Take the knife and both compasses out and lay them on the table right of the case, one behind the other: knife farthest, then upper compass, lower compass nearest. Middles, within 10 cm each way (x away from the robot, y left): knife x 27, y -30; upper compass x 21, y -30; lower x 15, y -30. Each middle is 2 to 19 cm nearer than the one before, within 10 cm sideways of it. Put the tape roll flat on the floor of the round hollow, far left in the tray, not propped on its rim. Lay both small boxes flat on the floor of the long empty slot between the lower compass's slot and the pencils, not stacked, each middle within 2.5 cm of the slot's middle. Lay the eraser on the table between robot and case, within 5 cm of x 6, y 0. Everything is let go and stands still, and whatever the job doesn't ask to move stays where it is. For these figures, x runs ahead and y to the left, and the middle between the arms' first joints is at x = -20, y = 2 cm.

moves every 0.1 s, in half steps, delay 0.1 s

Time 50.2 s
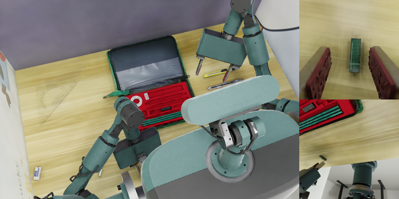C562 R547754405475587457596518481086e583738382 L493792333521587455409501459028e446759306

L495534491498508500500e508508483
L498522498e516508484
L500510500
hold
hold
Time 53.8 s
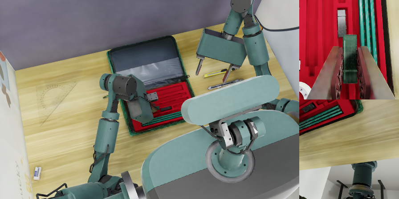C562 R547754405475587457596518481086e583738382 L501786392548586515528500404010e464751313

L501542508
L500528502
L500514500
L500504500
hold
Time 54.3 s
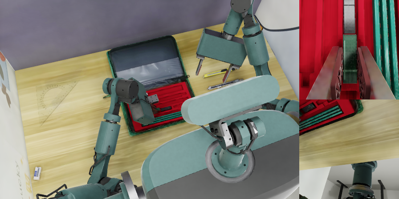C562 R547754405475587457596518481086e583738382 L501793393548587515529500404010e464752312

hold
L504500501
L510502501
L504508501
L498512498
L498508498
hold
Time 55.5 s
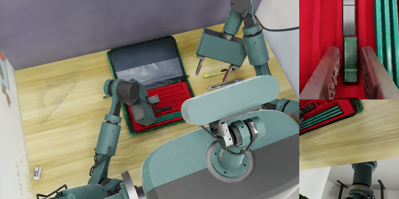C562 R547754405475587457596518481086e583738382 L502794393548586515529500404020e464752312

hold
hold
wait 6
L500484500
L500470500
L492452497
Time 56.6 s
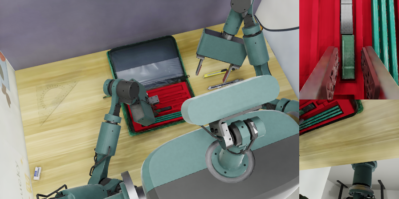C562 R547754405475587457596518481086e583738382 L502792393548586514528500404017e464752312

L487436492
L481454489499488504540
L476474487497474510540
L457484472496456518531
L439488459495442522512
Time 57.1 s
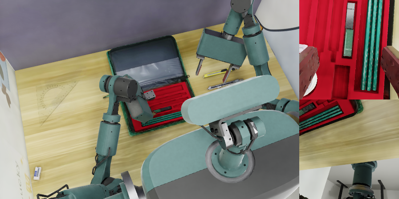C562 R547754405475587457596518481086e583738382 L494781389538590522547501412061e468752310

L428492452495436524500
L426496449494436525500
L424498447494436525500
L424498447494436525500
L422496449494434525500
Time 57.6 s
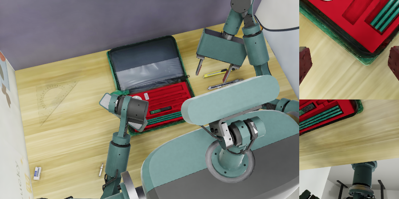C562 R547754405475587457596518481086e583738382 L474779376499596528588514455062e473756299

L422496449495434524500
L422498449494434525500
L422498451496436526500
L424500453510436517500
L427500458523436511500
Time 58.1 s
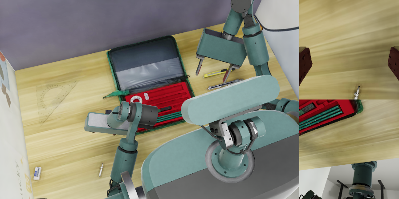C562 R547754405475587457596518481086e583738382 L453778363465592517593533515062e475758294

L425502455527436510500
L427504456529436510500
L427506456527436510500
L425506455527436510500
L425506457527436510500
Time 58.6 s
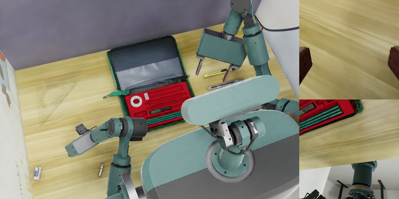C562 R547754405475587457596518481086e583738382 L433779352448584513562527574062e475761284

L427506458527438510500
L427504458527438512500
L427504458525436509500
L435506461523442509500
L440504466523448509500
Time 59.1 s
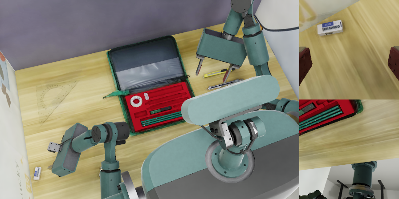C562 R547754405475587457596518481086e583738382 L414781340437577498506508599062e475761280

L459512476515464506500
L476520487510480503500
L487526492506490501500
L496528499
L500516500
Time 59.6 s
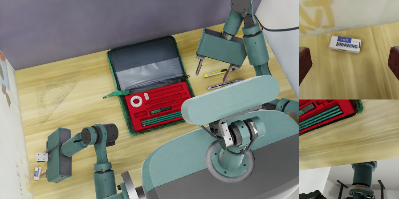C562 R547754405475587457596518481086e583738382 L407786337435576493487499599062e475761279

hold
hold
hold
L488510496500502500500
L477522493500504500500
L465538489500508500500
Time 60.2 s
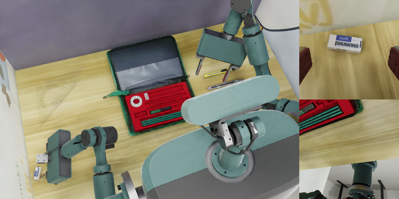C562 R547754405475587457596518481086e583738382 L405789336435576493489499599062e473762277

L457548488500510500500
L473540492
L494528497
L500514500
hold
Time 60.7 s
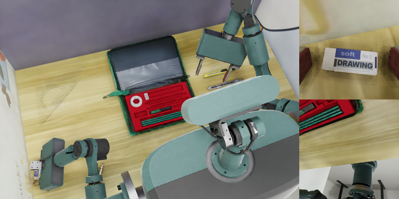C562 R547754405475587457596518481086e583738382 L399798334435576496493499600062e469764271

hold
hold
L500500500500500500472
L500500500500500500472
L500500500500500500486
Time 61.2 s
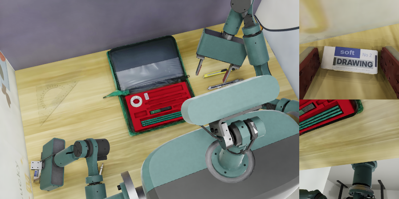C562 R547754405475587457596518481086e583738382 L399798334435576496493499600043e469764271

L500500500500500500492
L500500500500500500492
L500500500500500500492
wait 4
L506488501
L512476504
L527452510
L539432513
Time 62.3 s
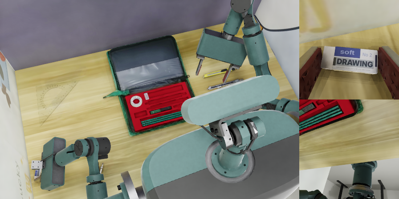C562 R547754405475587457596518481086e583738382 L402793335435576496492499600043e471763273

L538442517500502500490
L537456521498504500490
L538470529497526495490
L539480538495546489490
L552488548494560487490
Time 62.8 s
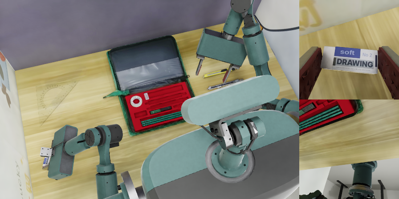C562 R547754405475587457596518481086e583738382 L413781342438578506511501599043e474762278

L562492561494568485490
L564494563494570485490
L564494563494570485490
L567494558492570485490
L568494552492570485490
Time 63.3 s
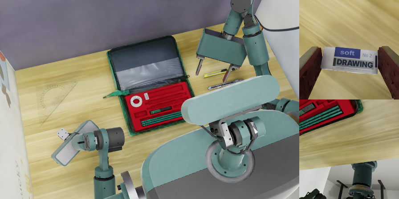C562 R547754405475587457596518481086e583738382 L430779358464587534571502570043e470763279

L567494543494566485490
L564496533494560487490
L569498528501556492490
L575498526509554495490e473510492
L595502515511562495490e469512476
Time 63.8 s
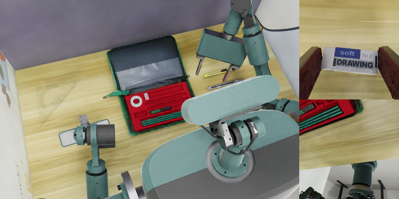C562 R547754405475587457596518481086e583738382 L449778368495589544598495520043e464764283

L610504507513570496490
L619506498515572494490
L620506490515570494490
L623506489515570496490
L623508487515572496490
